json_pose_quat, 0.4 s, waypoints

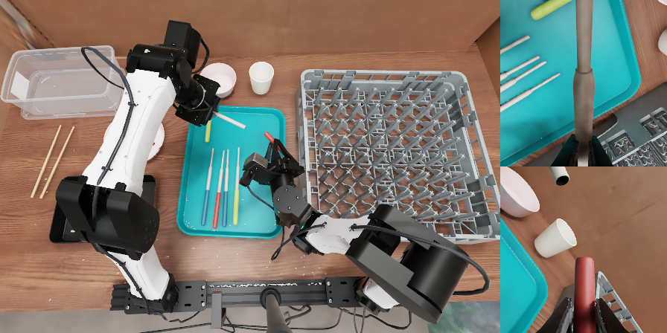R 348 -31 163, 99 9 -7, 11 -55 83, 13. L 423 119 203, 20 -28 -94, 83 -46 31, 8. Camera 70 35 793, 33 0 -94, -2 -100 -1
{"right": {"position": [0.348, -0.031, 0.163], "rotation": [0.293, 0.630, 0.371, 0.616], "gripper": 0.013}, "left": {"position": [0.423, 0.119, 0.203], "rotation": [0.174, 0.855, 0.489, 0.015], "gripper": 0.008}}

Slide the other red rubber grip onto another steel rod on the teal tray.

{"right": {"position": [0.349, -0.013, 0.176], "rotation": [0.259, 0.614, 0.379, 0.642], "gripper": 0.000}, "left": {"position": [0.420, 0.104, 0.206], "rotation": [0.191, 0.860, 0.474, 0.000], "gripper": 0.000}}
